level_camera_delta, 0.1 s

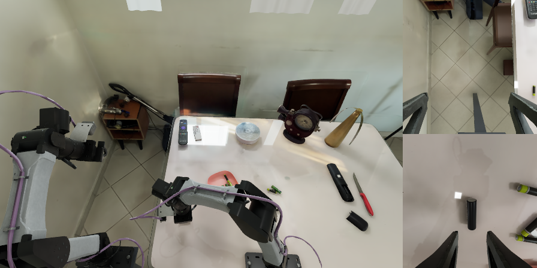R -69 827 263, 0 100 1, -14 -1 99, 30. L -389 580 402, 1 88 48, 100 2 -5, 90. Camera 885, 0 76 64, 100 0 0

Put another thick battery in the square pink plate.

R501519500499501500499 L500500500
